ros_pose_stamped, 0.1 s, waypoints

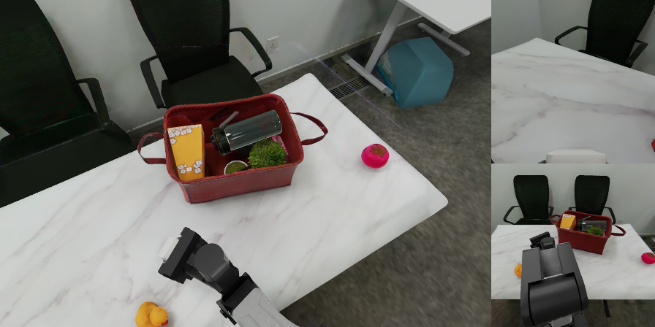R 390 9 86, 93 22 -29, 25 -97 5, 55. Camera 158 5 775, 33 -39 -86, -76 -65 0
pose: {position: {x: 0.3903, y: 0.0088, z: 0.0857}, orientation: {x: -0.796, y: -0.114, z: -0.592, w: 0.054}}
gripper: {position: 0.0553}

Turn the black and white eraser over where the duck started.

pose: {position: {x: 0.3628, y: 0.0114, z: 0.0371}, orientation: {x: -0.827, y: -0.111, z: -0.548, w: 0.058}}
gripper: {position: 0.0506}
